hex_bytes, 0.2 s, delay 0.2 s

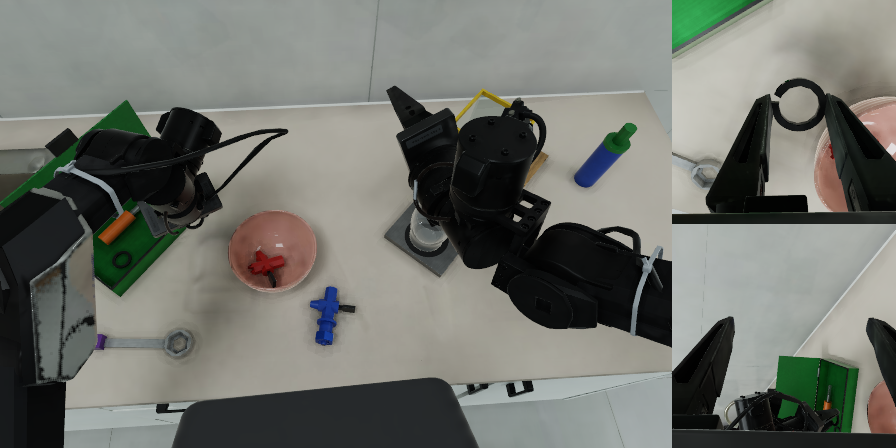R 80 389 338, -28 25 93, 37 92 -14, 76. L -227 598 330, -13 95 28, 88 -2 48, 32. Camera 722, 0 88 47, 100 0 0

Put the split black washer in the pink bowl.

8008008008008008004526ED9608B67C9786973CC8
